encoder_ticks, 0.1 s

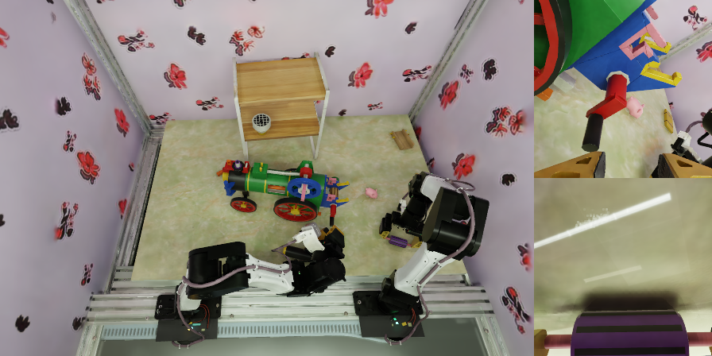R joints -22 104 60 -69 1 -1, 192 -385 23, -37 14 -92, -35 -94 0, 85. L joints -86 112 57 33 -59 -70, 189 -136 134, 90 -39 -20, -10 -64 76, 30. Camera -129 44 961, 53 1 -85, -1 -100 -2
1800,3234,2733,1266,2055,2032,85,1072,3322,2699,2426,1376,1255,30

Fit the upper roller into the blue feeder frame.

1800,3236,2740,1252,2052,2035,45,1072,3322,2699,2426,1376,1255,30
